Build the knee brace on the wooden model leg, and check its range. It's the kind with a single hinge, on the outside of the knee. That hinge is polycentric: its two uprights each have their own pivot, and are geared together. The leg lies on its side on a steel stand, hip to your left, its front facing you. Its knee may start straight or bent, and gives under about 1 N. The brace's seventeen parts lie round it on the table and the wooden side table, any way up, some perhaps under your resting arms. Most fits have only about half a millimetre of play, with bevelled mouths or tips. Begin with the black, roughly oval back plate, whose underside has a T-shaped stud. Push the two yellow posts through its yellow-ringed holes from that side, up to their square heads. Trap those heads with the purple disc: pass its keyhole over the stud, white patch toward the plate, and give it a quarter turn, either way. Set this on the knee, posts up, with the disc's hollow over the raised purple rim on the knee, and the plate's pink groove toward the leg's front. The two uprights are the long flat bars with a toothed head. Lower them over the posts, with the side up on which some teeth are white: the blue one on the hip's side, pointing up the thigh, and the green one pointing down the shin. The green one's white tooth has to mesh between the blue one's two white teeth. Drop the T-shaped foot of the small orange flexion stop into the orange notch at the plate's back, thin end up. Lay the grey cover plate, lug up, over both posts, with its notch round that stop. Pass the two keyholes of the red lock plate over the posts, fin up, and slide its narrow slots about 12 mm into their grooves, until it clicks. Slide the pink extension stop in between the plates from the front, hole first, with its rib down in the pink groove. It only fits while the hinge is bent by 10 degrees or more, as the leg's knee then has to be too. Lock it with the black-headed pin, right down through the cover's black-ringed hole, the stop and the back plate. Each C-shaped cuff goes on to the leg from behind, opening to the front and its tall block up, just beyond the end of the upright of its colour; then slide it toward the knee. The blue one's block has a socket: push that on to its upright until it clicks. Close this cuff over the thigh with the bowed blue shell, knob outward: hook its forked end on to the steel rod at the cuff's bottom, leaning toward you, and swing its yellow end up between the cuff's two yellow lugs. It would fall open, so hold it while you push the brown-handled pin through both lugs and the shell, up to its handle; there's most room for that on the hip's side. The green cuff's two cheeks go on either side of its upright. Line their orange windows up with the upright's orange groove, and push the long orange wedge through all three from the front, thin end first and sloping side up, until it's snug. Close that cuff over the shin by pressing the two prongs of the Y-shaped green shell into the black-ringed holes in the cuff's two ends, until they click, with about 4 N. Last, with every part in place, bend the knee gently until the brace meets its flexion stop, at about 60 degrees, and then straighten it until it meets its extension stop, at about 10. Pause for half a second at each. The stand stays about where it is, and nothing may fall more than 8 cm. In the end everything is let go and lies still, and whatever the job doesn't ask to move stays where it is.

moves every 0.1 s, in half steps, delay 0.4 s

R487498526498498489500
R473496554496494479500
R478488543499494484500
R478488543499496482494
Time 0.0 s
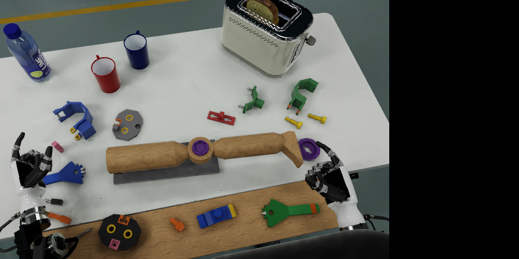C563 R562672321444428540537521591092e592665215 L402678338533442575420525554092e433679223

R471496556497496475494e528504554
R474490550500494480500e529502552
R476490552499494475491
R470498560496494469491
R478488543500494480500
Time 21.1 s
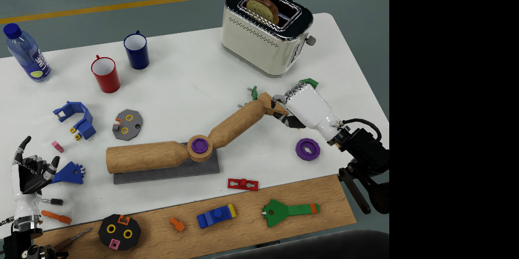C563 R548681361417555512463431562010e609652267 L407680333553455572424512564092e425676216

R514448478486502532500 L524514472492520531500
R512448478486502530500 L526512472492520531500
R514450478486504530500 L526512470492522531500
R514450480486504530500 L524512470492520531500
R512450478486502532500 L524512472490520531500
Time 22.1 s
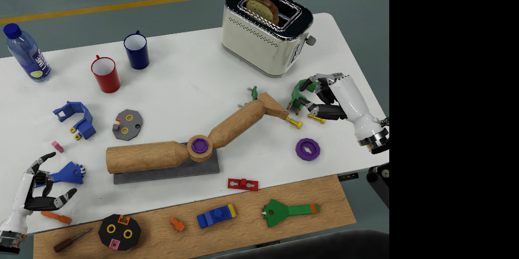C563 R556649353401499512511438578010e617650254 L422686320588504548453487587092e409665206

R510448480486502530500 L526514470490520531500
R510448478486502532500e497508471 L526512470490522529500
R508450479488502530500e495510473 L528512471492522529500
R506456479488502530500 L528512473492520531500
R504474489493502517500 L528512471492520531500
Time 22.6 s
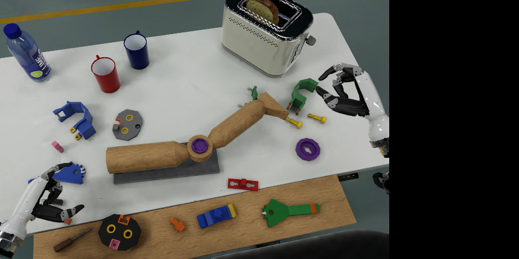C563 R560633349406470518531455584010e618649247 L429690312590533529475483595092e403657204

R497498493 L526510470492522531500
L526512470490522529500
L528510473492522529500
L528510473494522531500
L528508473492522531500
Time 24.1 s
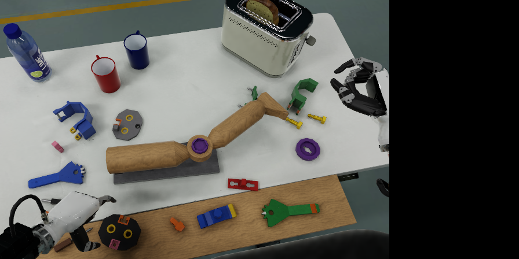C563 R561625346414455523540468586010e618650243 L446700294551585484527502596092e393642208

L507510495499502504500
L503506496
L504502499
L502500500
L500500502
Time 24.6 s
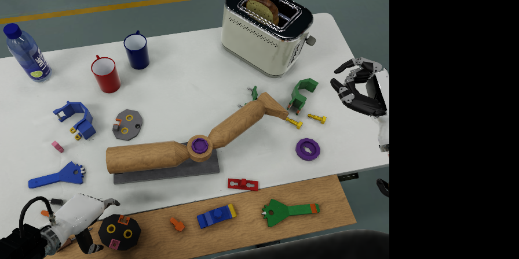C563 R561625346414455523540468586010e618650243 L447703293548586482529504596092e394644209

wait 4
L502506498
L502512498
L502514498
L503514496
L505516497
L505516497
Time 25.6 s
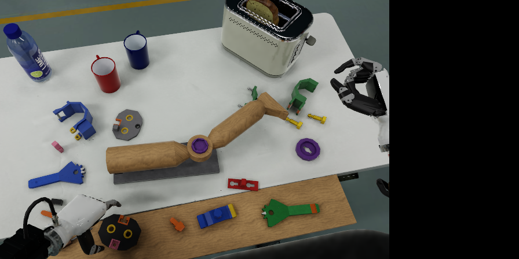C563 R561624346414455523540468586010e618650243 L448704293547587482529504596092e394645209

L502510498
L502510498
L503514496
L503516496
L503516496
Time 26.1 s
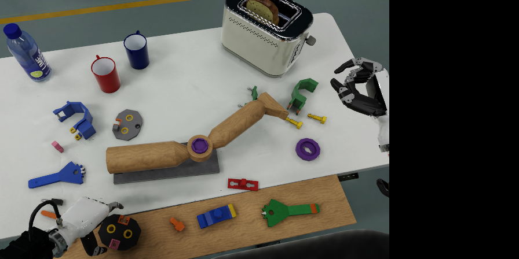C563 R561624346414455523540468586010e618650243 L448708292547587482529504596092e395647209

L503514496
L503512496
L500508498500500498460
L500504498500500498460
L500502498500500500460
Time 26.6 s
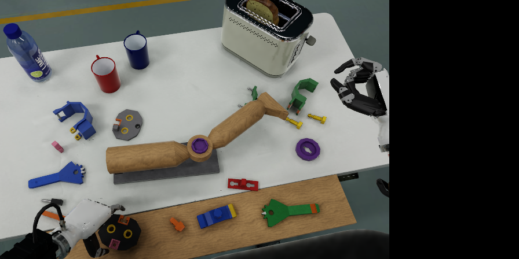C563 R561624346414455523540468586010e618650243 L449711292547587482529504596092e396648209

L500502498500500502460
L500502498500500500460
hold
hold
hold
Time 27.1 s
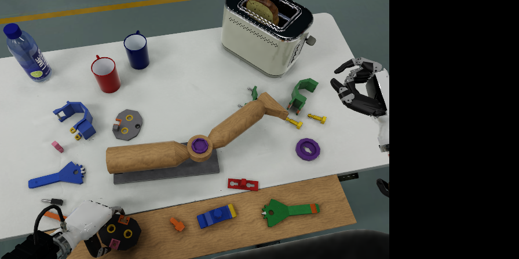C563 R561624346414455523540468586010e618650243 L449712292547587483529503596079e396649209

hold
R510524510494502491500 L496472501497498493490
R521550518488502479500 L491442502496496487490
R518536514488502486500 L489456504501498492490
R520538514488504486500 L494478501501498486490
R525552519486504477500 L500478500497494473490
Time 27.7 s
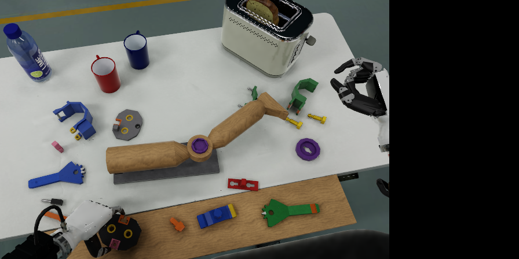C563 R562626346413457524539468586010e619649243 L449710291550585481529504596079e396648208

R523548517487502481500 L495482503498494479490
R523546517487502481500 L495482503500494480490
R526556521484504477500 L495476505499492473490
R523542519488504479500 L495482505500494480490
R523540517488502479508 L497482507500494480490
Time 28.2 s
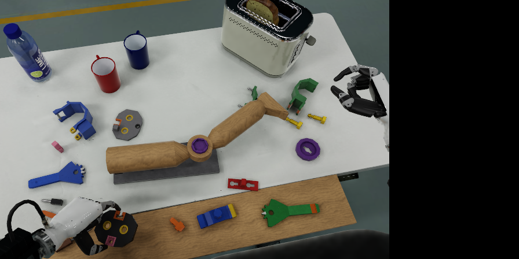C563 R567638350408474530536472589010e622644243 L448702292564575483526500597079e394645206

R527554519484504477508 L499474508499492471490
R523542519489504482500 L497480506500492478490
R523538519489502482507 L497482506500492480490
R528552522486504477506 L500476508499490473490
R525538519489504482500 L499482508500492480490
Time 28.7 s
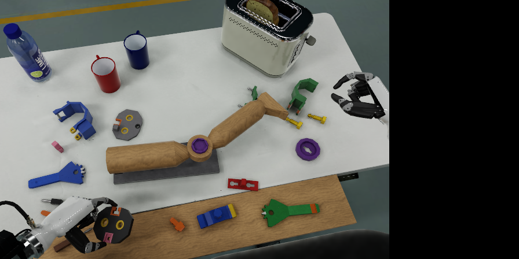C563 R573652354406497534534477591012e624640246 L448695293581558486520496598079e395645205

R523536521489504482508 L501482506500494478490
R528550524486504477508 L503476507497492471490
R523536521489504484505 L501482506498492479490
R523534521489504482507 L501482506498492479490
R526550523486504477507 L503476507497492471490
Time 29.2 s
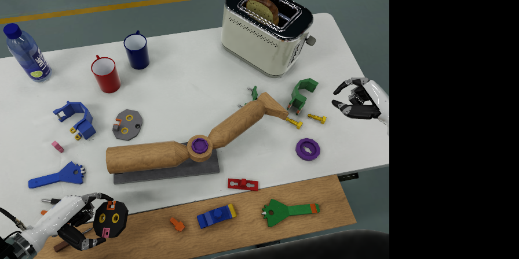C563 R579665358408518536533482593018e624638251 L448690295592540492512493599079e397648203

R522534523491504484505 L503484505498494477490
R520532522491502484505 L503484507498494479490
R526550523486504477500 L502476509497492473490
R522536523489504484500 L503482507498492477490
R518532522491502484500 L505484505496492477490
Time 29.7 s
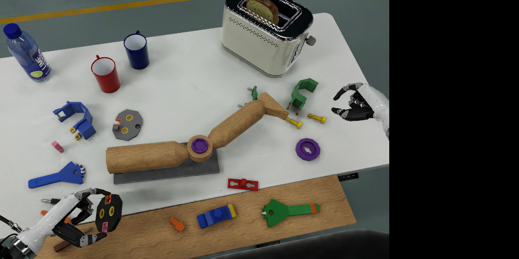C563 R585677363414538535533487594024e623638257 L448685297598518498503494600079e399651202

R526548523486504477500 L507478507495492473490
R518536522489504484500 L505484505496494479490
R516534525490504486500 L505484505496494479490e522524492
R524552525486504479500 L507480507493492472490e527526489
R514538521489504484500 L505482507496494477490
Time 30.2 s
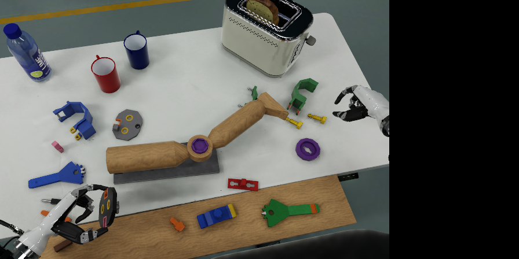C563 R592691367425559530533494594026e619639265 L449680299600495505495498600079e402655201

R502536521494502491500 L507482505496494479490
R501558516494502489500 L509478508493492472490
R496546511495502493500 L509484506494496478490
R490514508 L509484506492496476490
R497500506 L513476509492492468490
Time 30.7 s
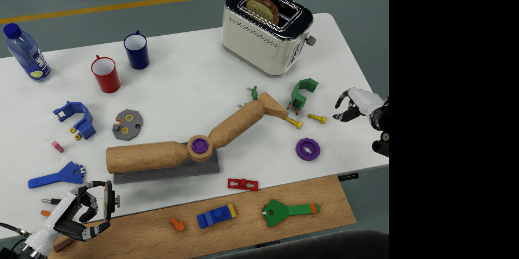C563 R596702372436572525534498594026e613642273 L450676300596475512489505599079e407660200

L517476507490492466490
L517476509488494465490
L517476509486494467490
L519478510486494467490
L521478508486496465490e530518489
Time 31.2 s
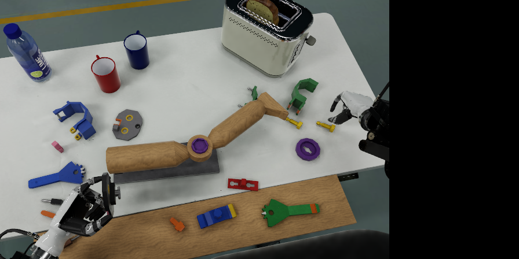C563 R596708373438575524535499594026e609644276 L452670303585452521486516598079e412663198

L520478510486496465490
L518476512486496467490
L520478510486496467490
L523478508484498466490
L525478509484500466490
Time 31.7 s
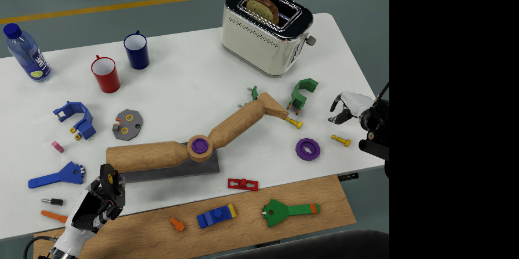C563 R596708373438575524535499594026e609644276 L456665306564431533489534593079e418667196

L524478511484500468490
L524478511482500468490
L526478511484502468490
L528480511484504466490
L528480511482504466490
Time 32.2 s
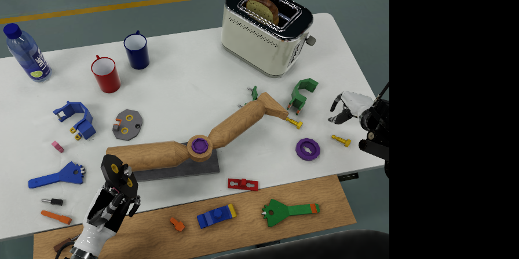C563 R596708373438575524535499594026e609644276 L462661309541421546500550586079e425671195

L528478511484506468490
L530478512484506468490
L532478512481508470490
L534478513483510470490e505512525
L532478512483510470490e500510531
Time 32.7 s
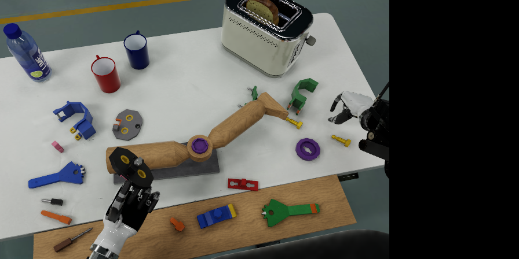C563 R596708373438575524535499594026e609644276 L468657312518422560519562576079e431674197

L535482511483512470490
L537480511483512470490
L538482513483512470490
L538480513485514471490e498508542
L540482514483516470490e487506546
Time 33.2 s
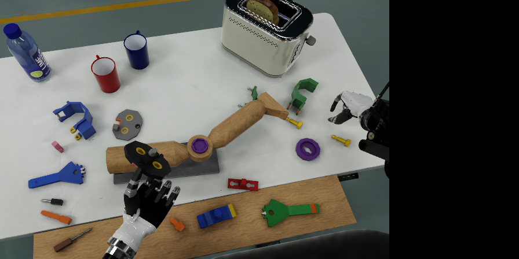C563 R596708373438575524535499594026e609644276 L476655315503431572541567562079e434677202

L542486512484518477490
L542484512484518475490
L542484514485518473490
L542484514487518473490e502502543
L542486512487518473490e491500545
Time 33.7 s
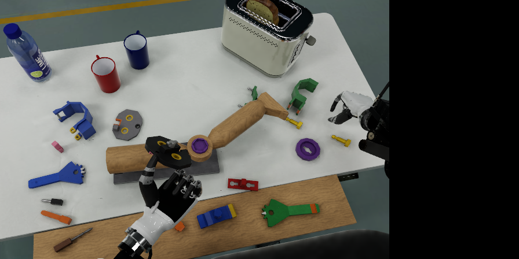C563 R596708373438575524535499594026e609644276 L488652318496446584568561542079e438680212

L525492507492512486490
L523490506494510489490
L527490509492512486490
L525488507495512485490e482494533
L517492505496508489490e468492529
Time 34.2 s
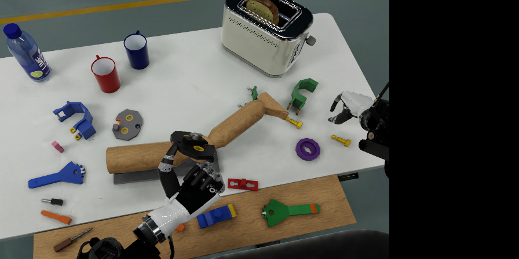C563 R596708373438575524535499594026e609644276 L498650321499458591585548523079e440681221

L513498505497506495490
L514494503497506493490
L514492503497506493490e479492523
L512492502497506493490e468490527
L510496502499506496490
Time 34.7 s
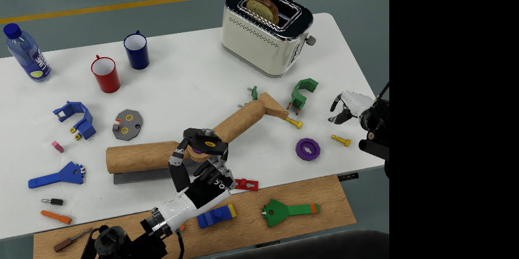C563 R596708373438575524535499594026e609644276 L503649323502464593591539513079e439680227

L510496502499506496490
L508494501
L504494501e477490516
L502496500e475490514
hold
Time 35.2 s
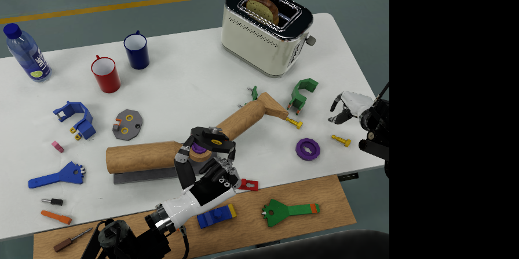C563 R596708373438575524535499594026e609644276 L507648323505467594594534507079e436679231

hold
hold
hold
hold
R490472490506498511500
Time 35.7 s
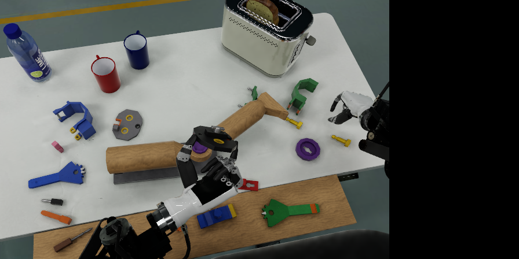C563 R596708373438575524535499594026e610644275 L507647324505467594594534506079e433678233

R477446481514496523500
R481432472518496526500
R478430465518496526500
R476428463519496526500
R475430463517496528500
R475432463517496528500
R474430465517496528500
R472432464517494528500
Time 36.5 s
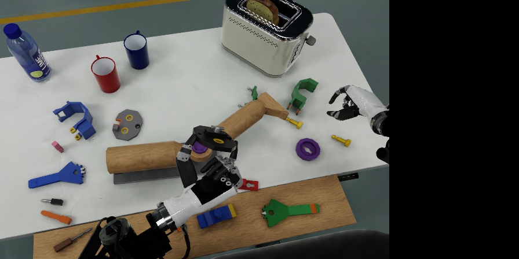C563 R587688368420551533533490594026e618641264 L507647324506467594594534506079e433678233

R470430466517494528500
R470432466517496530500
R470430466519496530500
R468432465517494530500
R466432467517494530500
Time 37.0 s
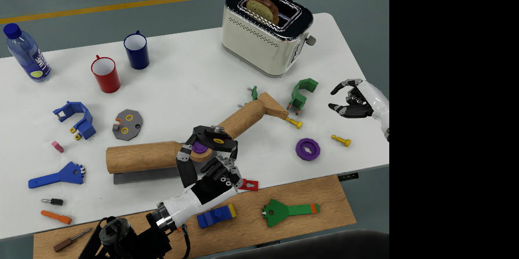C563 R579667361409520536533482593026e623639253 L507647324506467594594534506079e433678233

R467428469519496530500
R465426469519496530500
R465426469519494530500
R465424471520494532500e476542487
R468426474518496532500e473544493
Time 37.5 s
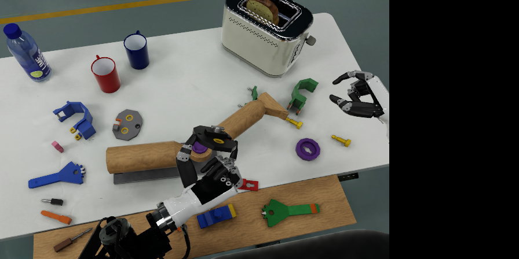C563 R571646353406487533535474590026e623642245 L507647324506467594594534506079e433678233

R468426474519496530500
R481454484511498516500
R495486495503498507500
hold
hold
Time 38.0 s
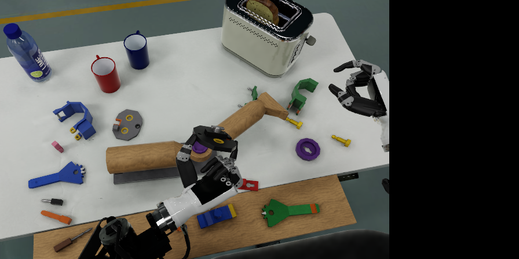C563 R562626346413457524539468586026e619649242 L507647324506467594594534506079e433678233

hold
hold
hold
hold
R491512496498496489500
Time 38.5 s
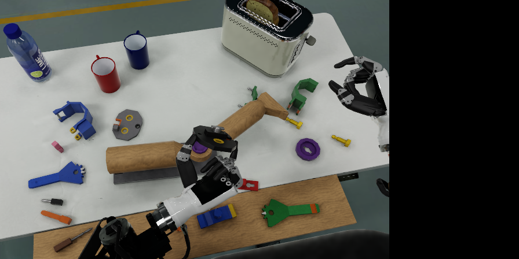C563 R561624346414454523539468586026e618650243 L507647324506467594594534506079e433678233

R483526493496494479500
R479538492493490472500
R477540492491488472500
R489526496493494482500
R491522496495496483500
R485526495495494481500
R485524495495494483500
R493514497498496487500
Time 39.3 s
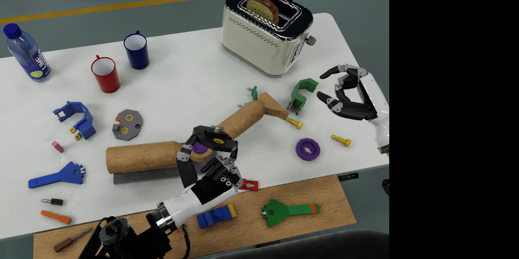C563 R557631344406472518527466590026e621645243 L507647324506467594594534506079e433678233

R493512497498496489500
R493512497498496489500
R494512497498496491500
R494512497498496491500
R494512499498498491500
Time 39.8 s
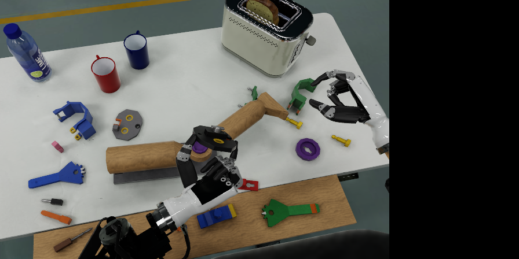C563 R554636343402485514518466592026e623642244 L507647324506467594594534506079e433678233

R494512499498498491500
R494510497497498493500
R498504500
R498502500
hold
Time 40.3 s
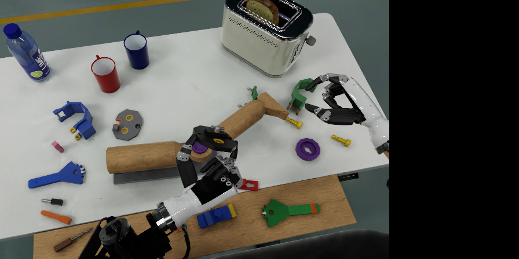C563 R552639342401492511513467593026e624640245 L507647324506467594594534506079e433678233

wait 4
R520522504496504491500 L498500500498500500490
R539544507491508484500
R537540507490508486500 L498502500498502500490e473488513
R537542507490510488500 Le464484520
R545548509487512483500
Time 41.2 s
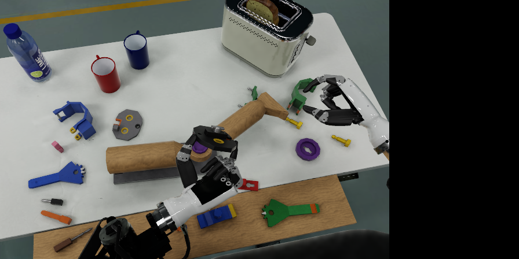C563 R553641342401496512512468594026e625638245 L507647323506467594594533506079e432678233

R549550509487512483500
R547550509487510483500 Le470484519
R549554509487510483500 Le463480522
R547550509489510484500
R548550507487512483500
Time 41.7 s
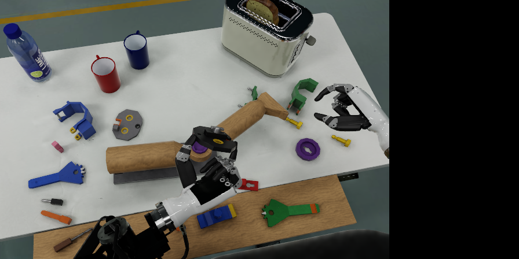C563 R564652344403512520517475595026e626634244 L507647323506467594594534505079e429676235

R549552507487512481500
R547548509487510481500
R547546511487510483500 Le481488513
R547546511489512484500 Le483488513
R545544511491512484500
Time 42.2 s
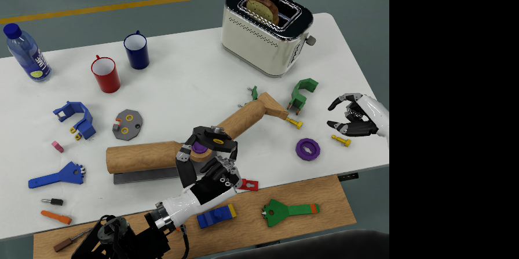C563 R576666346408529527523484596026e627631244 L507647323506468594594533505079e426674237

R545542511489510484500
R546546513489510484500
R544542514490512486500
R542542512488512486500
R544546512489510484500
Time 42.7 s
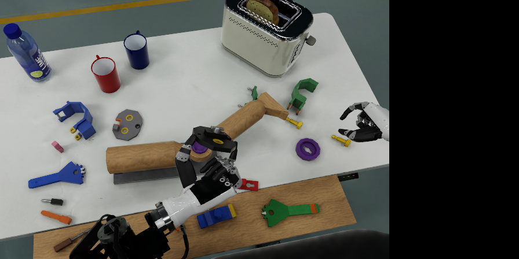C563 R588679348418547531531491595026e627631246 L507647323506468594594534505079e424673238

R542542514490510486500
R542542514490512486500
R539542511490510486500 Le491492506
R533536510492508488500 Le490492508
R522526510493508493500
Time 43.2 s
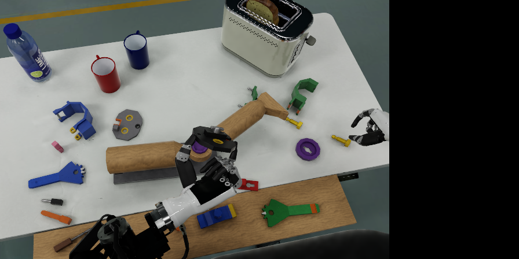C563 R600692350429563533539496592026e626633251 L507647323506468594594533505079e423672239

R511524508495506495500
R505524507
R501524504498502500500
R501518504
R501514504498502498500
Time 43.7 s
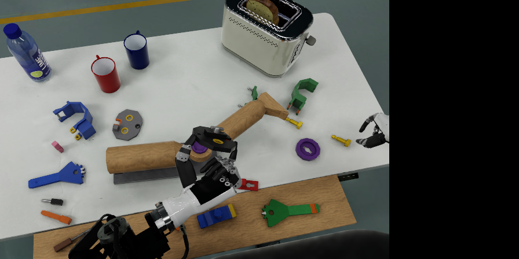C563 R608701352439572533545498589026e623637255 L507647323506468594594533505079e422672239

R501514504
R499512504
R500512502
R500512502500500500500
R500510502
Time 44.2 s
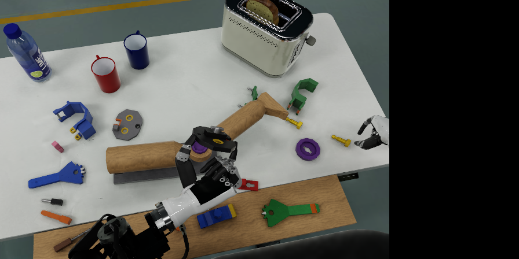C563 R610706353441574532547498589026e622640257 L507647323506468594594533505079e422672239

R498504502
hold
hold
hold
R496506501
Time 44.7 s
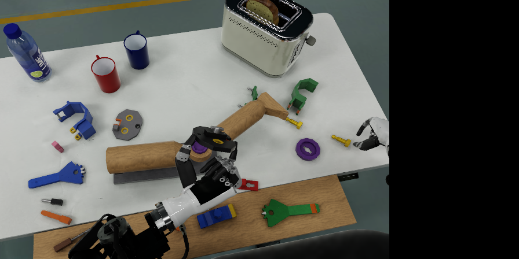C563 R610708353441574532547499588027e621641258 L507647323506468594594533505079e422672239

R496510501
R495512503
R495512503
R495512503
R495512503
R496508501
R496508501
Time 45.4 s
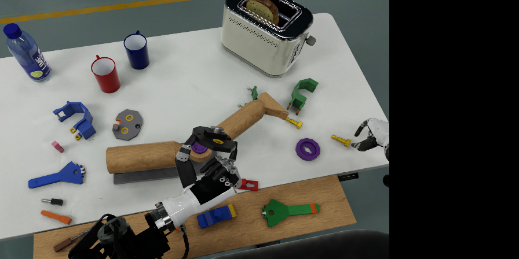C563 R609710354441574532547498588027e620643258 L507647323506468594594533505079e422672239

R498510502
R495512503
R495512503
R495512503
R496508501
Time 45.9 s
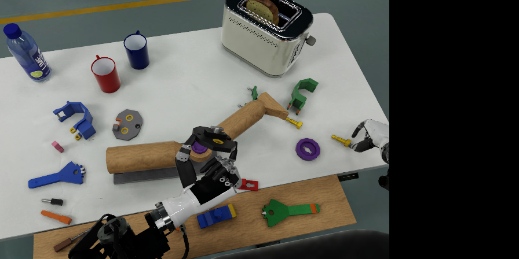C563 R608713354441574532547499588027e619644259 L507647323506468594594533505079e422672239

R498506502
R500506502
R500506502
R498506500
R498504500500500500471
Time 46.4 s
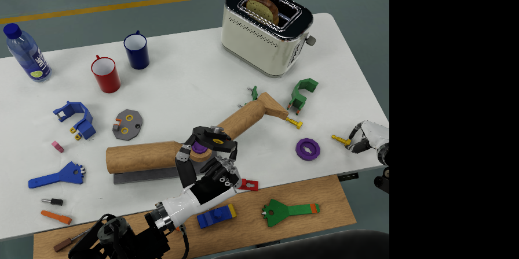C563 R608715354441574532547499588027e618646259 L507647323506468595594533505079e422672239

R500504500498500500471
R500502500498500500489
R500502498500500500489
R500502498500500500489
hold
